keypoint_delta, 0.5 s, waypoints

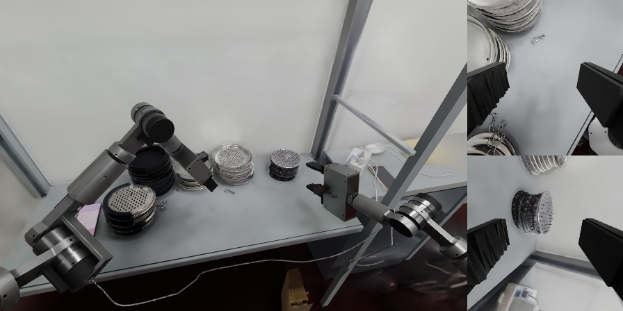R 260 512 543, -35 33 88, -12 -94 31, 72. L -93 485 502, 32 90 28, 66 0 -76, 72. Base. Camera 643, 0 62 79, 100 0 0

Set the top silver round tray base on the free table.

R500500500500500500500500500 L500500500 B517516490
